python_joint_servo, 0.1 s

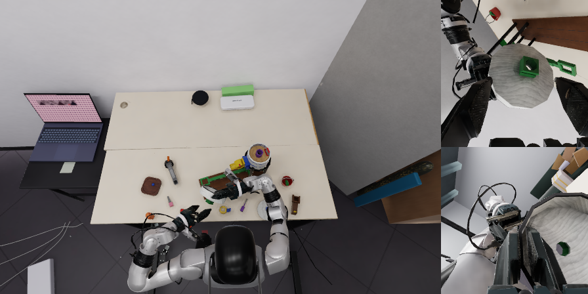R joints -64 -22 15 16 102 77 24, 226 73 251, -29 95 12, 51 25 -82, 9. L joints 30 72 60 -44 22 -54 -27, 184 117 219, 54 -70 -47, 32 69 -65, 70. Camera 20 39 1116, 44 0 -90, -2 -100 -1
right.servo_j([-1.118, -0.379, 0.263, 0.282, 1.787, 1.344, 0.426])
right.gripper.move(0.009)
left.servo_j([0.516, 1.264, 1.055, -0.762, 0.380, -0.940, -0.469])
left.gripper.move(0.070)

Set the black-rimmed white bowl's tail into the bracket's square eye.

right.servo_j([-1.215, -0.367, 0.311, 0.273, 1.703, 1.331, 0.353])
right.gripper.move(0.000)
left.servo_j([0.547, 1.210, 0.968, -0.712, 0.315, -0.917, -0.477])
